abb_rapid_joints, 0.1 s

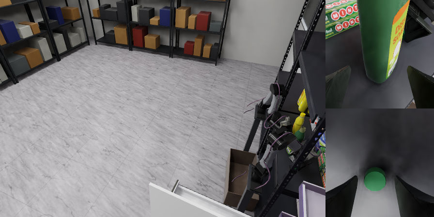R joints 42 89 43 -9 8 10, 261 -187 19, 50 28 -82, 50 -87 1, 56. L joints -76 112 34 76 -33 0, 195 -8 84, 72 -69 -4, -69 -72 -1, 87. Camera -277 -1420 1267, -31 73 -61, 92 39 0
T_ROB_R: MoveAbsJ [41.9,89.4,42.7,-9.3,7.5,9.6], vmax, fine, tool0;
T_ROB_R: g_MoveTo 56.5;
T_ROB_L: MoveAbsJ [-76.3,112.1,33.7,76.0,-32.6,-0.3], vmax, fine, tool0;
T_ROB_L: g_MoveTo 86.5;

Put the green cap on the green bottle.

T_ROB_R: MoveAbsJ [42.5,90.1,41.9,-8.2,8.2,10.2], vmax, fine, tool0;
T_ROB_L: MoveAbsJ [-73.1,115.9,42.0,73.1,-27.4,0.0], vmax, fine, tool0;
T_ROB_L: g_MoveTo 86.9;
